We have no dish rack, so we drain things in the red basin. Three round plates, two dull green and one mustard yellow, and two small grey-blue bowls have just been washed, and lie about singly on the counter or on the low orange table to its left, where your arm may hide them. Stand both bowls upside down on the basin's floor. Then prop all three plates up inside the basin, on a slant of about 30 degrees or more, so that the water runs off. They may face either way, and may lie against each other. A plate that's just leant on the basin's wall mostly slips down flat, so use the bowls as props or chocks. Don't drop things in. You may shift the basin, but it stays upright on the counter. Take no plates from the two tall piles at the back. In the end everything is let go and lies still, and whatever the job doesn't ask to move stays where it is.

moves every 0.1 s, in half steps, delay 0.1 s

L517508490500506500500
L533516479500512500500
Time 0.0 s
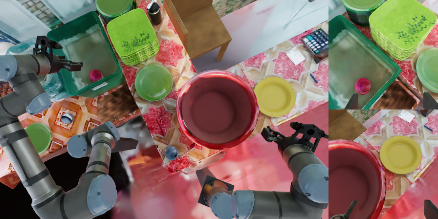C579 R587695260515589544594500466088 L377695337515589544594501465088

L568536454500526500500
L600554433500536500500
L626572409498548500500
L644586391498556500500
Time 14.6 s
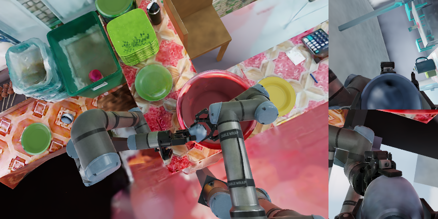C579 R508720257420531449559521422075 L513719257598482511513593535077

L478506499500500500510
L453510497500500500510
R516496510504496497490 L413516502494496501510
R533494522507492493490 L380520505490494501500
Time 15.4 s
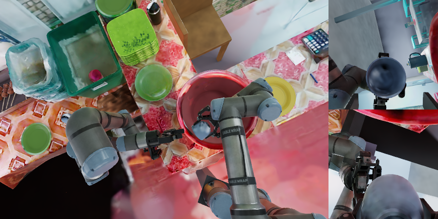C579 R514720261427542446566523428075 L498722261597485520510596526087

R605540639579464428490 L419512653422430503500
R604554651582466426490 L409516658420422503500
R599578656582468426490 L392518651423418499500
R595594654582468426490 L375520645427414496500
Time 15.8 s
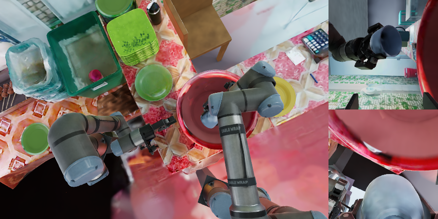C579 R528726277456579457584520450075 L487724281585500552504600492087

R584600650581470428490 L358518637434412493500
R577604643579472430490 L345514631440412492500
R562584621566478442490 L332508627446414490500
R547562600556482454490 L326504624452414487500
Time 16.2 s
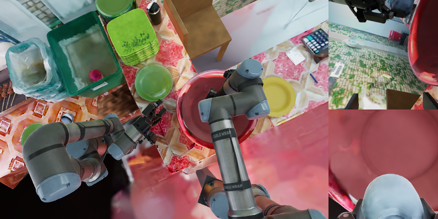C579 R537737293483596480593509464075 L473726296565515574512595471087

R530538568538488468490 L317498621455416484500
R518522542523494480490 L313496618457418482500
R509510523513496490490 L308496612458420478500
R506506511505498495490 L305496609460422473500
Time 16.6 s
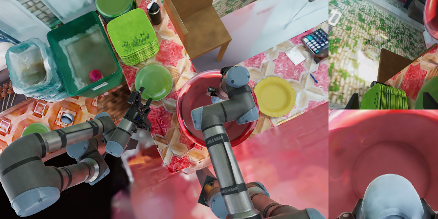C579 R541743302499600498596501471075 L452726311538528588530586460087

R503502506 L302502597459422467500
L299506589458424464500
L295514576458424462500
L293522564460424461500
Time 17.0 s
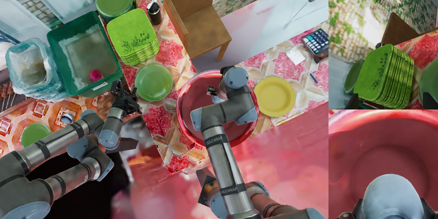C579 R542743303500600500596500472075 L426726325510542590556572460087

L289532550462422461500
L289538538464422463500
L288546526466422462500
L286552514467422464500
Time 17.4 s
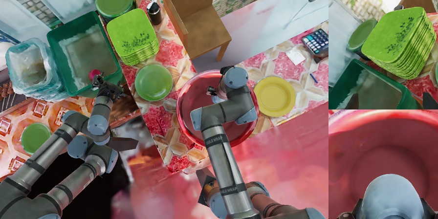C579 R542743304500600500596499472075 L403729331492555583576558469087

L286558504469422466500
L287562494469422466500
L288566486471424468500
L289568478473424467500
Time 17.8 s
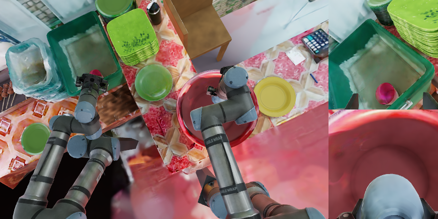C579 R542743303500600499596500472075 L378736333476568569590543489087

L287568468477426467500
L288570459479428467500
L292568447483428466500
L297570436487426464500
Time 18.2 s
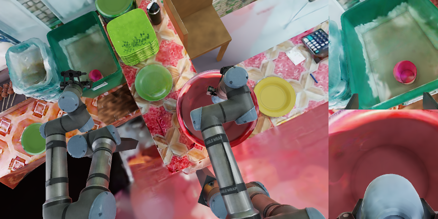C579 R541743303500600499596500472075 L352744330466578552594531514087

L304570427490424461500
L309572420494420458500
L318574415500416456500
L326578412504412455500
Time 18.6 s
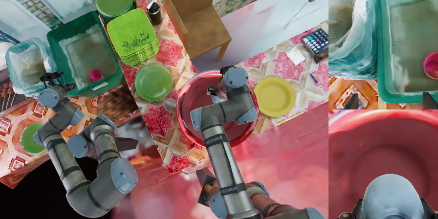C579 R542743303500600499596500472075 L325753321465587536587516546087

L334582411508408454500
L342588411510406454500
L352598412510404454500
L361606415508402454500
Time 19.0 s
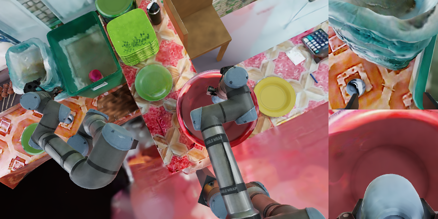C579 R542743303500600499596500472075 L305764310471592526565499576087

L374620421506400455500
L384632426504400455500
L402650433500400458500
L417664441496400458500
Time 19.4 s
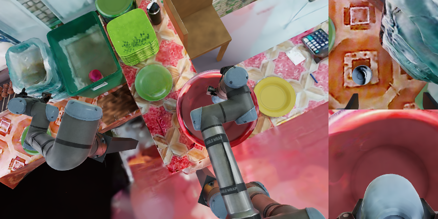C579 R542743304500600499596500472075 L292776302479596519533489594087

L436680449493402463500
L453690454489404465500
L472692458488410469500
L486688460484414472500
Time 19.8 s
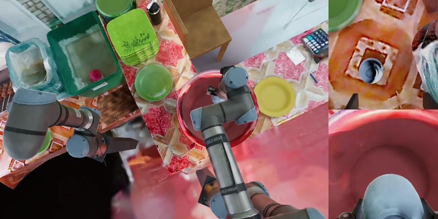C579 R542743304500600499596500472075 L283797296490599510491489599087

L497658466487430478500
L504630471487444482500
L505588481490462489500
L505554489495476493500
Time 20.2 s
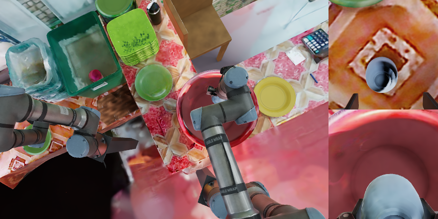C579 R542743304500600499596500472075 L282818291499600501458498591087

L503530493497488496500
L502514498498494498500
L502506498
hold
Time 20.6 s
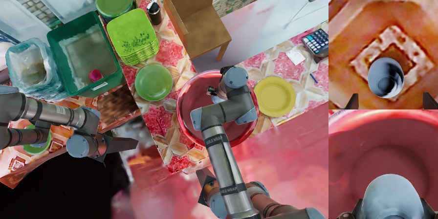C579 R542743303500600499596500472075 L282821291500600500454500589087

hold
hold
hold
R500520500 L500516498
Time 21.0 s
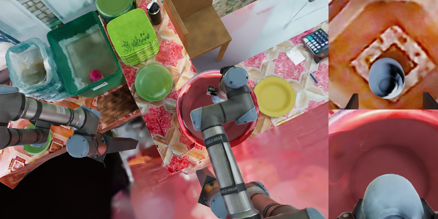C579 R542743303500600499596500472075 L282822291500600499453501588087

R498540500 L501534494
R498582500 L501568494
R496620501 L503596493
R496660501 L503602495
R496690501 L503598495
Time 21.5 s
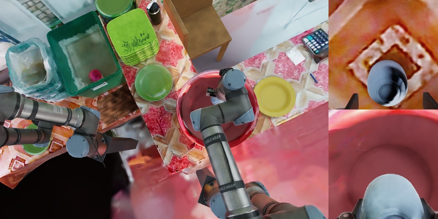C579 R541751304500600500596500472075 L282828290500600499454501589087

R498698500 L500584498
R498698498 L500572498
R500670498 L500550498
R500640498 L500532498
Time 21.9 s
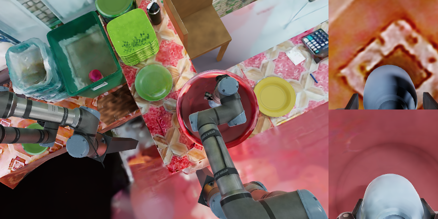C579 R541774304500600500596500472075 L283839290500600499454501589087

R500608498 L500518498
R500582498 L500510498
R500554498 L500504500
R500534498
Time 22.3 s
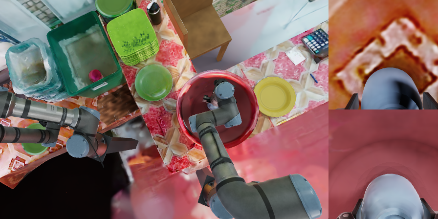C579 R541788304500600500596500472075 L283842290500600499454501589087

R500520500
R498510500
R498506500
hold
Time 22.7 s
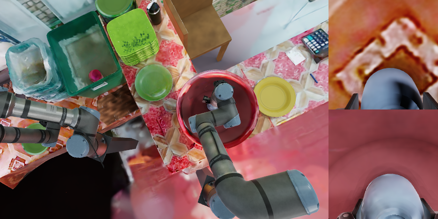C579 R541792304500600499596500472075 L283843290500600499454501589087

hold
hold
hold
hold
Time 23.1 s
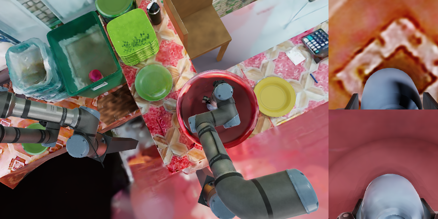C579 R541792303500600499596499472075 L283842290500600499454501589087

hold
hold
R500496502
R500496502
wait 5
R500502500500500500514 L500500500500500500460
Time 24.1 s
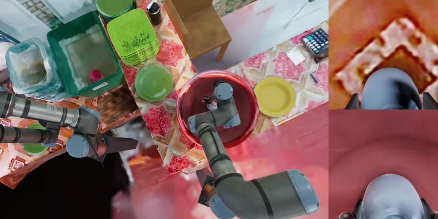C579 R541791304500600499596500472075 L283842290500600499454501589087

R500500500500500500513 L500500500500500500460
R500478500500500500513 L498500500500500500460
R500454500500500500513 L498500500
R500402500500500500510 L498476500500500500460
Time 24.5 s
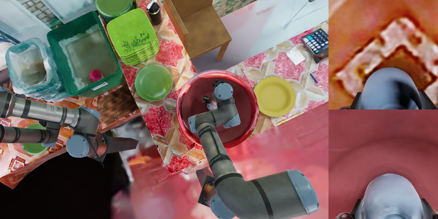C579 R541791304500600499596500472083 L283842290500600499454501589077

R500358500 L498454500500500500460
R506320499500502502500 L497402507500504500460
R510294499 L495358511500506500460
R546306495504506512500 L503316522500514500490
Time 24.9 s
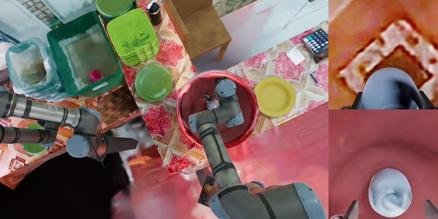C579 R541776304500600500596500471088 L282837290500600499454501589076

R580328495507510519500 L510288529500518500490
R628364488512514531500 L533272530500522500490
R665392484518518540500 L549264529500524502490
R693424479523520547500 L578266523500526502490
